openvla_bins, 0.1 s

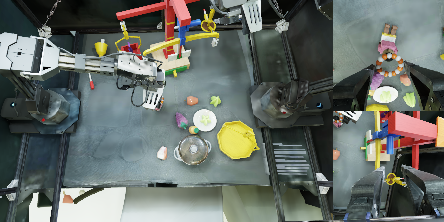R 129 -257 513, -56 -4 83, -28 -93 -23, 27. L -33 -48 772, 2 29 96, 23 -93 28, 49. Camera 828, 0 -29 -96

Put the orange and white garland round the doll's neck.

128 128 128 128 128 128 112 128 128 129 128 128 128 22
